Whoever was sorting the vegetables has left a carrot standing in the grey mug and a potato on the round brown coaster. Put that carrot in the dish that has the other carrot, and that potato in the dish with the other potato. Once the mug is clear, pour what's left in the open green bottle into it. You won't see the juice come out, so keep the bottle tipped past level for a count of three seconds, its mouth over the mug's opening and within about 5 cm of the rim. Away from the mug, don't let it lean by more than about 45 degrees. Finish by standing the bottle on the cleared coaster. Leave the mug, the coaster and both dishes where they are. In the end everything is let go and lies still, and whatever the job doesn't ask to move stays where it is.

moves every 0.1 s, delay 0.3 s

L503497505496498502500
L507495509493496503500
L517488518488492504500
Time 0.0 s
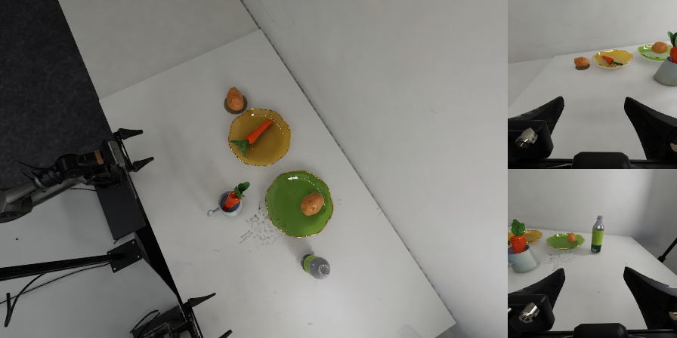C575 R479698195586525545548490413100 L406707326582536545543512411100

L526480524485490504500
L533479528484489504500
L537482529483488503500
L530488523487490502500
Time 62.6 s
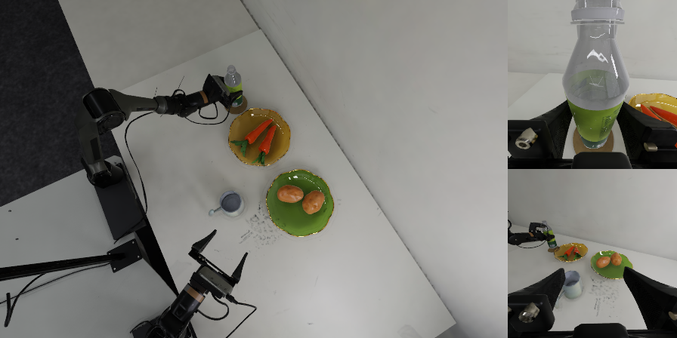C575 R486678244555526580583498444099 L484710388579530554557500418062

L501507501500499499539
L501504500500499499539
L501503500500499499532
L501504500500499500512
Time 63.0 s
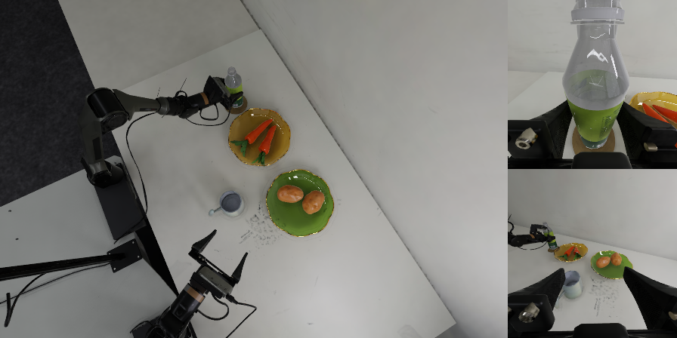C575 R486678244555526580583498444099 L484712388579529555557500418065

L500505500
L500506499
L500506499
L500505499
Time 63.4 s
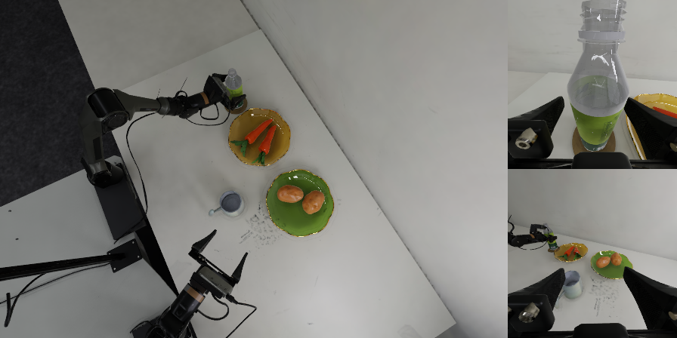C575 R486678244555526580583498444099 L484712389578528555558499418100

L500503499
L501502498
L501501498
L501501498
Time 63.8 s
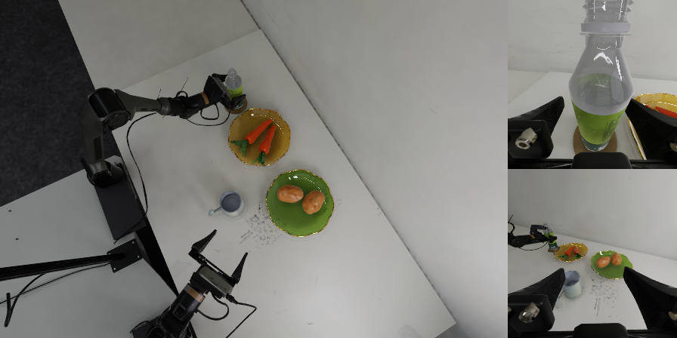C575 R486678244555526580583498444099 L484713390578528556559500419100

hold
hold
hold
hold
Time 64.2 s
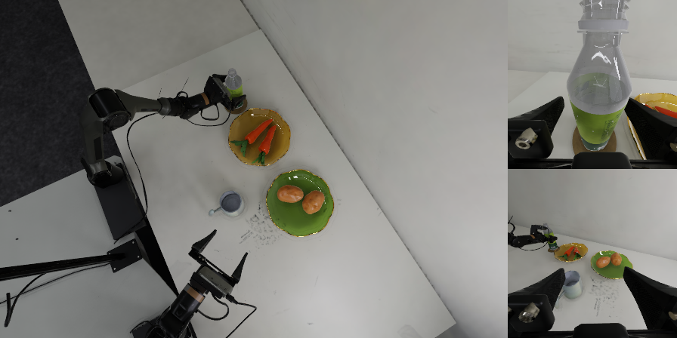C575 R486678244555526580583498444099 L484713389578528556558500419100

L493499496
L487497492
L477492484
L470484480
L466475477
L465470476
L466467478
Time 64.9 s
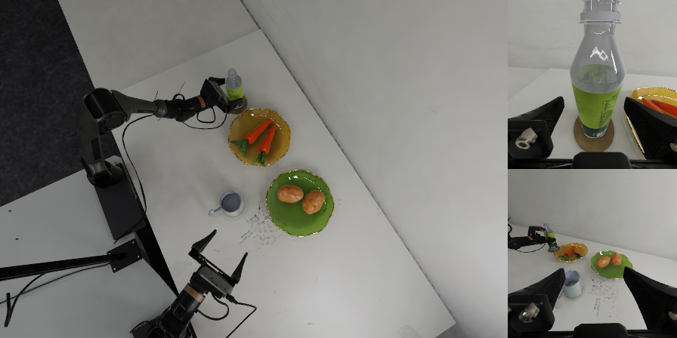C575 R486678244555526580583498444099 L479713385578530556558500419100

L468466479
L479477487
L489490494
L495498499
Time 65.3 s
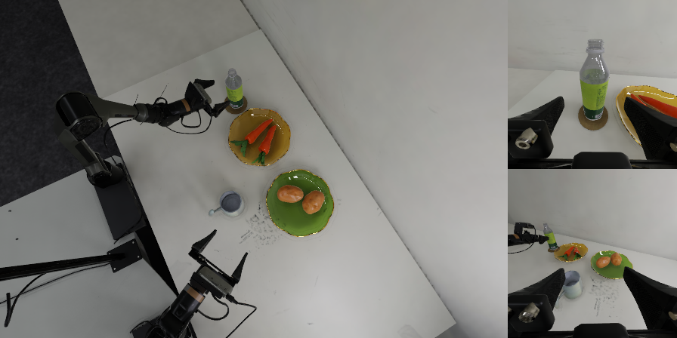C575 R486678244555526580583498444099 L469704378578528556558500419100

L496501500
L497500500
L497500500
L498500500
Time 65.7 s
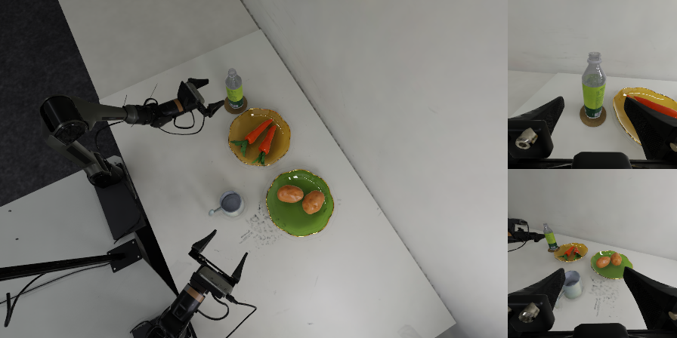C575 R486678244555526580583498444099 L465699375578527556558500419100

hold
hold
hold
hold
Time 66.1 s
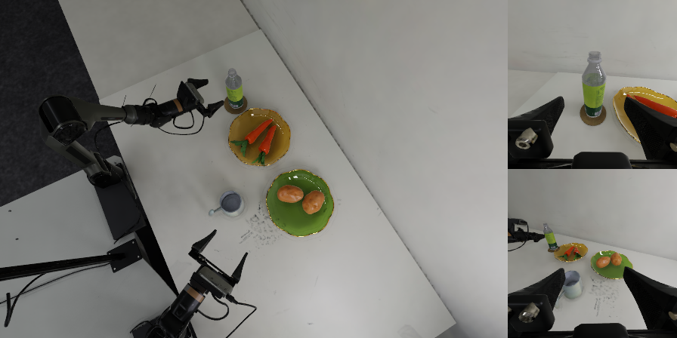C575 R486678244555526580583498444099 L465699375578528556558500419100

hold
hold
hold
hold
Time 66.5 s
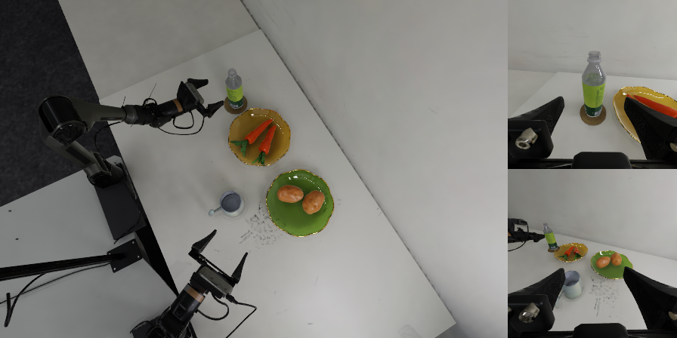C575 R486678244555526580583498444099 L465700375578528556558500419100

hold
hold
hold
hold
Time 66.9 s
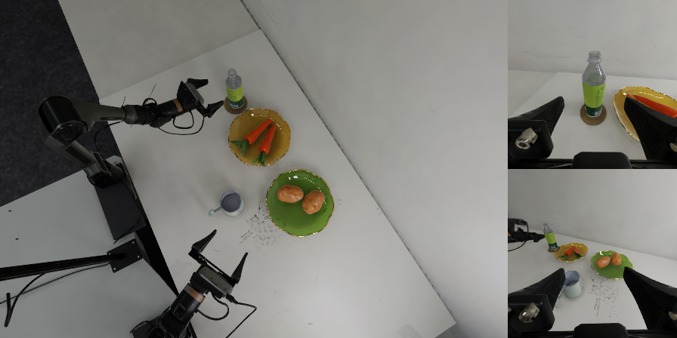C575 R486678244555526580583498444099 L465700375578528556558500419100

hold
hold
hold
hold
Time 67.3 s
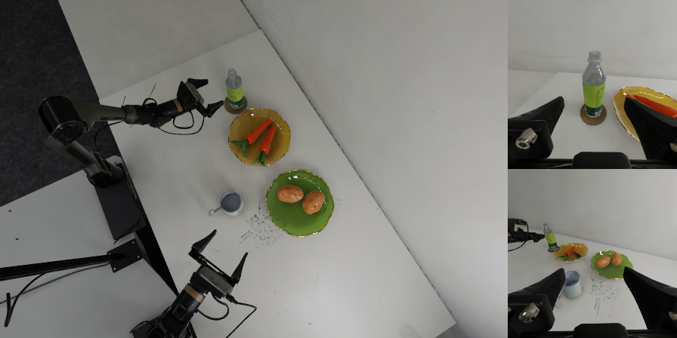C575 R486678244555526580583498444099 L465700375578528556558500419100

done
